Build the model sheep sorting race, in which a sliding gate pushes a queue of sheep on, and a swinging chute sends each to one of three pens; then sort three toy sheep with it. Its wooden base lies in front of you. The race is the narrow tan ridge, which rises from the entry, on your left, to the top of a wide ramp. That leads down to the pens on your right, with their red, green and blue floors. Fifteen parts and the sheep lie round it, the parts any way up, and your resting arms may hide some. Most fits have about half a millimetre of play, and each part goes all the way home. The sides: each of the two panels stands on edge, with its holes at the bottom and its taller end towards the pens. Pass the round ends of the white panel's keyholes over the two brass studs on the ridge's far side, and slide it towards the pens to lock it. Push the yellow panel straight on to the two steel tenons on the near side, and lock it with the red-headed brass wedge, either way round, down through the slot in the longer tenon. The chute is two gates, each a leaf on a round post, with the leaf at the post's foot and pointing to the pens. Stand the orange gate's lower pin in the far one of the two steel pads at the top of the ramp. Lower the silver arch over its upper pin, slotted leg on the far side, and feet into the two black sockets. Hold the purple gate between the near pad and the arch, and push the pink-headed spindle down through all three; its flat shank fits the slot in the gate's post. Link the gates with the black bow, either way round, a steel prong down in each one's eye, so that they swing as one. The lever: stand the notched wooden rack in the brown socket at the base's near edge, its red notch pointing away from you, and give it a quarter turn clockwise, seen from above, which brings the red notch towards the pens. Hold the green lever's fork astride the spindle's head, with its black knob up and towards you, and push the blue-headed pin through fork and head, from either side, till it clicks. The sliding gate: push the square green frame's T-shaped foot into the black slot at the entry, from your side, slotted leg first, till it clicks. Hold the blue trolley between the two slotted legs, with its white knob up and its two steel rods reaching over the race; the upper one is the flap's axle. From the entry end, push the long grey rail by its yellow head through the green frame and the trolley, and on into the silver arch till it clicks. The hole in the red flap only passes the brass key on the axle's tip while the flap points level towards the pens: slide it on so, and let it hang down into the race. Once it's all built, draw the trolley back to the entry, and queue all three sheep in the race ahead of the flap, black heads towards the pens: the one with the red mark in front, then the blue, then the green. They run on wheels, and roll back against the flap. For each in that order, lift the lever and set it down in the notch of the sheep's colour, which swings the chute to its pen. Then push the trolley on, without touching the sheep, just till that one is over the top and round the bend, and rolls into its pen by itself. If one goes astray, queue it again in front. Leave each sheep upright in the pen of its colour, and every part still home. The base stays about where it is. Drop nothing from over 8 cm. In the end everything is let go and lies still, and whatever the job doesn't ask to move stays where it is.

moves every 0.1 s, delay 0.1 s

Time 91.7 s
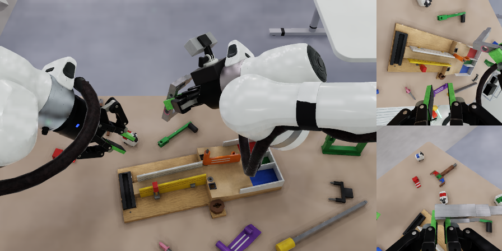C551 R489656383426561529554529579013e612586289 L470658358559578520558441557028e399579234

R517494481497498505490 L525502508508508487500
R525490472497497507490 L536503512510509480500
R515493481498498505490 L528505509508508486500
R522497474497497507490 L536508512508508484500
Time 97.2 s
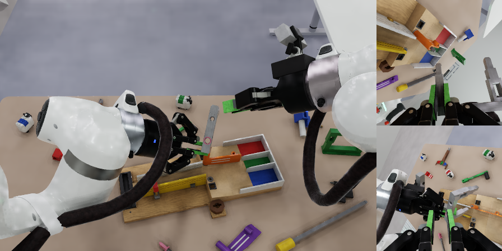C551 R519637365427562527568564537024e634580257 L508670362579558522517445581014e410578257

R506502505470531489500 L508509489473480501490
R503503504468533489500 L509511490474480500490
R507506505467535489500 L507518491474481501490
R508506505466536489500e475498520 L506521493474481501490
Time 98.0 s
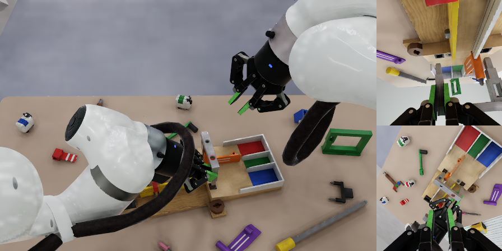C551 R523641369467594505559524423024e611578264 L513686355569571515478501598014e417579261

R502526505478522494500 L501501503
R505537507484515496500 L500499502
R503539503492507498500 L500497502
R500532501497501499500 L500497502
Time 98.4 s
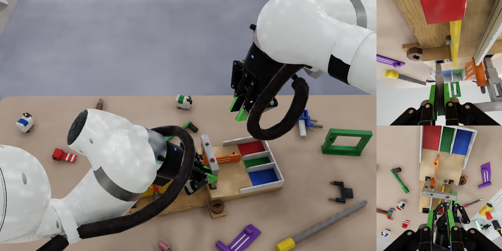C551 R525654372474596489539500408024e599580272 L513687355569571515478501598014e418579262

R499515498 L500497502
R501506498 L500497502
L500498502
R501502498 L500498501
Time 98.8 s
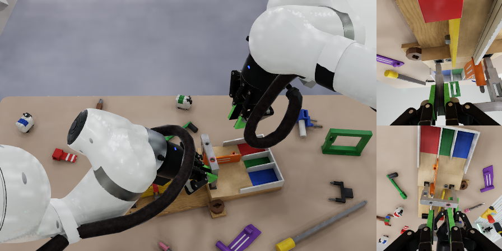C551 R524657372474596489539500408024e598581273 L513687355569570515478501597014e418579262

R501503498
R501502499
hold
hold
hold
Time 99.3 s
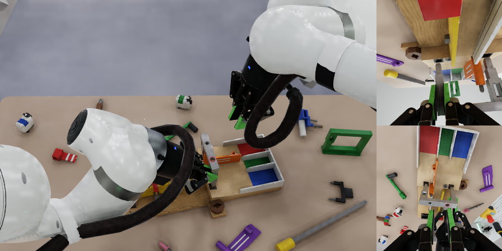C551 R524657372474596489539500408024e598581273 L513686355569570516478501597014e418579262

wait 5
L500503500501500501490
L499505499501500502490
L500506499
L501506500
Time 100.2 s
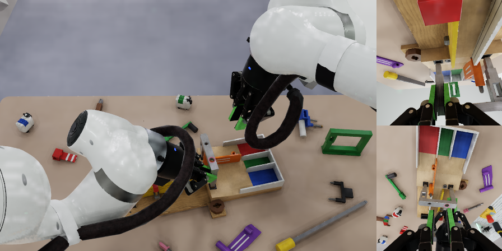C551 R525657371474596488539499408024e598581273 L512687355569571516477499597014e418579262

L501505501
L501505501
L501504501
L501503501
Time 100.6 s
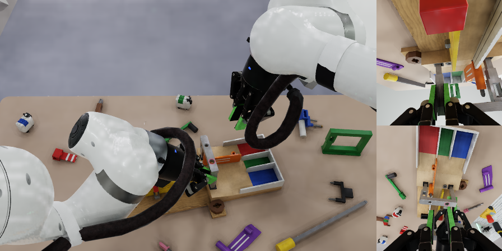C551 R525657371474596488539499408024e598581273 L513689355568571516477499597014e419579263

L501503500
L501502500
L501502500
L500502500
L500502500
L501502500
L501502500
L500502500
L500502500
L501502500
L501502500
L500506500
L500509500
L500510500
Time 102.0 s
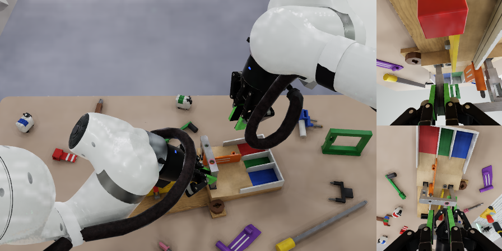C551 R525657371474596488539499408024e598581273 L512690355568571517477499597014e419580263

L500509500
L500508500
L500508500
L500508500
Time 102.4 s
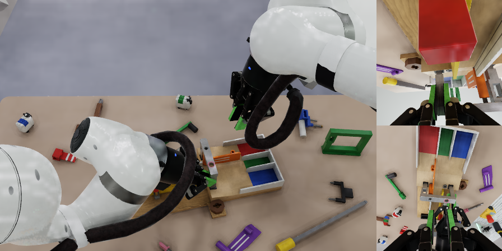C551 R525657371474596488539499408024e598581273 L512693355568571516477499597014e421580264

L500505500
L500504500
L500503500
L500503500
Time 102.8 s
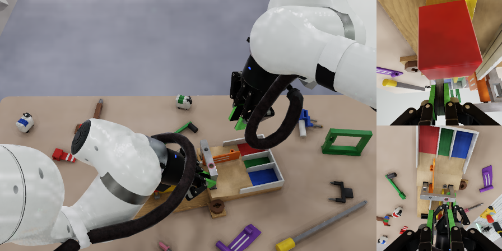C551 R525657371474596488539499408024e598581273 L512693355568571516477499597014e421580265

L500502500
L500502500
L500502500
L500502500
L500502500
L500502500
L500502500
L500502500
L500502500
L500501500500500501514
L500500500500500501514
L499499500500500501514
L499496500500499500506
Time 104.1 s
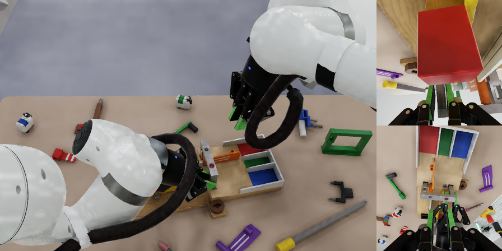C551 R525657371474596488539499408024e598581273 L512694355568572516478499597029e421580265

L495491499
L491487497
L484480493500504501500
L480476489501508503500
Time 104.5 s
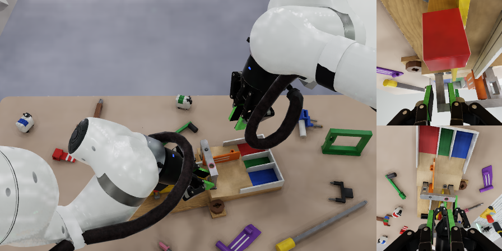C551 R525657371474596488539499408024e598581273 L509691354567572516479498598028e418579262

L489486474502521511500
L501499459503532518500
L512510454503535521504
L514511456504534520500
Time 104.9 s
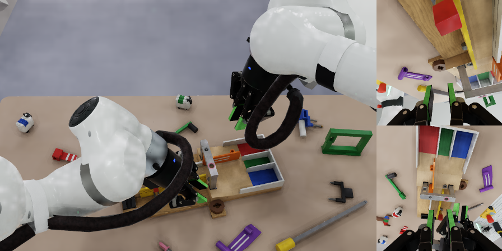C551 R525657371474596488539499408024e598581273 L508689342555583498515493599029e414578258

L514513459504532519505
L514512464504531518500
L509507479503523514500
L505503490502515510500
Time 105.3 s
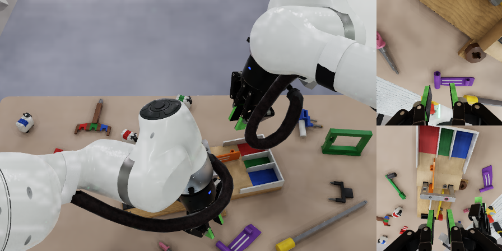C551 R525657371474596488539499408024e598581273 L514696324523596482564499577034e420579261

L500499498502507504500
L499497499
L499497500
L498497500
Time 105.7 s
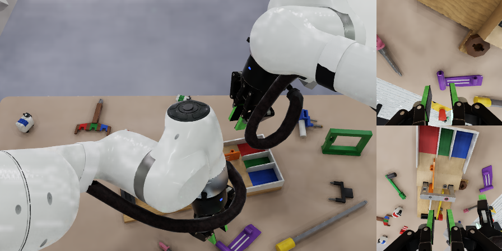C551 R525657371474596488539499408024e598581273 L514696323518597482568500573034e423580262

L499497500
L499498500
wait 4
L501503499
L502509497501499501500
L505517496
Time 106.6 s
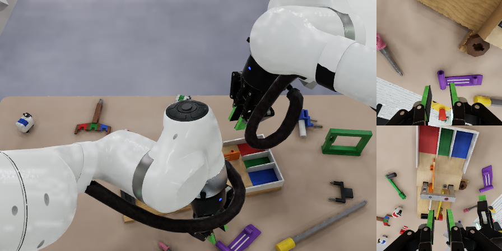C551 R525657371474596488539499408024e598581273 L514696323519597483568500573034e423580262

L507520496502499501500
L505520497
L504518497
L503514498
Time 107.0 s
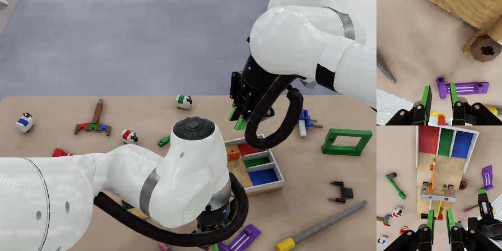C551 R525657371474596488539499408024e598581273 L516705321518597485567499574034e426581264

L503510499
L502505499
L502503499
L502502500500500499466
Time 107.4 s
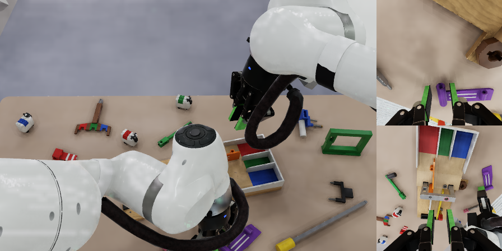C551 R525657371474596488539499408024e598581273 L517707321518597485567499574034e427582265

L502502500500500499466
L500501500500500500469
L500501500500500500479
L500501500500500500486
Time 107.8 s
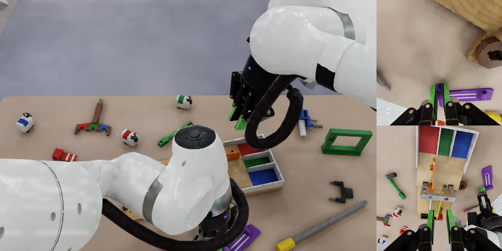C551 R525657371474596488539499408024e598581273 L517708321518597485567499574014e427582265

L500501500500500500486
L500501500500500500486
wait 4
L500493500
L500485500
L500473500
L499466500
L499478500
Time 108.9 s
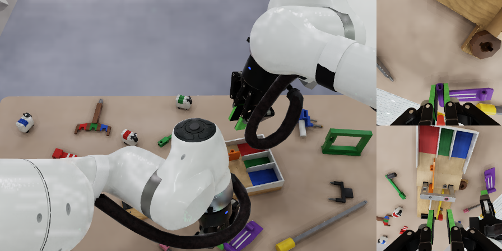C551 R525657371474596488539499408024e598581273 L517701321519597485567498574014e425581263

L499493499
L499502500
hold
L500497500
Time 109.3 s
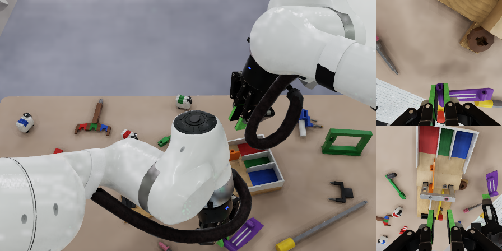C551 R525657371474596488539499408024e598581273 L517698321518597485567499574014e424580262

L500497500
L500497500
L500497500
L500497500
L500498500
L499498499
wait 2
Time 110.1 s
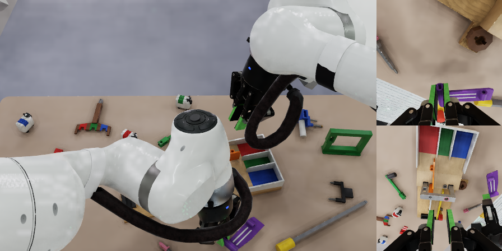C551 R525657371474596488539499408024e598581273 L517697321518597485567499574014e424580262

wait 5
R499485500
R499470500
R500448499
R501440498
R500435498 L499498503504505500490
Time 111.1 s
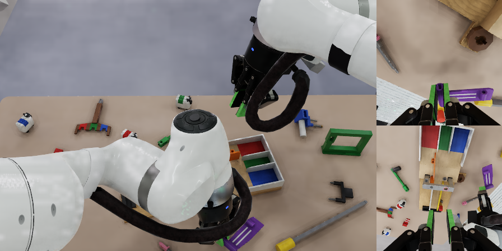C551 R524639371473596489539500408024e598581273 L517697321518597485567499574014e423580261

R500435498 L498496506508510501490
R498436498496506501500 L495488517514516501490
R496436495493513503500 L491482526518522502490
R496451494487523507500e487507511 L487476535520524502490
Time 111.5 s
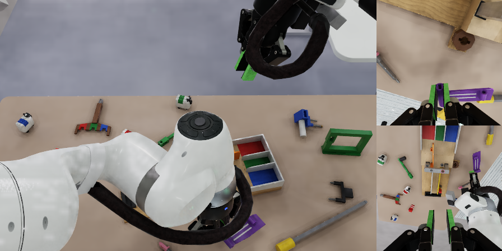C551 R523612369469594487529496404024e596582275 L515692327515599500583488554014e420579259

R495465493482532509500e497501502 L485474538521525502490
R493485494479537511500 L485472541521526502490
R494493493480536511500 L485471541521526502490
R494512491481535511500 L485471541521526502490
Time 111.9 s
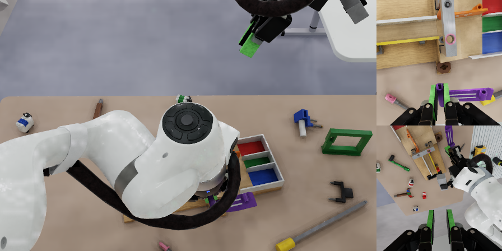C551 R522602367452586483487474404024e598581275 L510682342515596522596480519014e415578255

R493523491482535511500 L485472541522526501490
R494546491486527508500 L485472540521526501490
R494559491491519506500 L486472539521526502490
R495568495496510502500e524501494 L488476535520525502490
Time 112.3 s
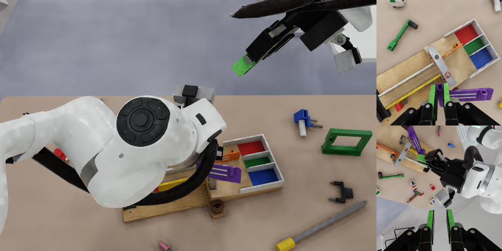C551 R520618364434574490451447431024e618578265 L503667361528585545594486469014e409577252

R495566496500503501500e511501501 L490480530520524501490
R497563498 L493488518515518501490
R498564500 L497494509510512500490
R494555501 L502498501504506500490
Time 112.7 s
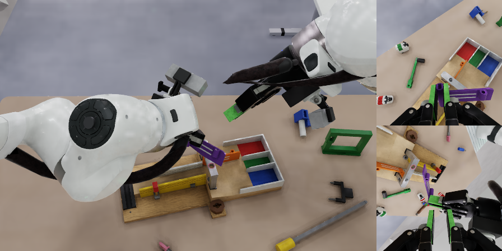C551 R519646362433574491450446432024e620578265 L500661370540574554582498443014e406577252

R490545501
R488525501
R490514500
R494502501
